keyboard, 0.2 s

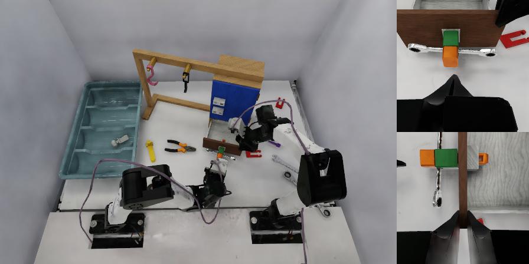R 189 852 457, -61 78 16, 26 0 97, 10. L 96 878 383, 29 16 94, 96 -2 -29, 0. Camera 942, 1 85 53, 100 -1 0

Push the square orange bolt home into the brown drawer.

R> x10 L> d2 w6
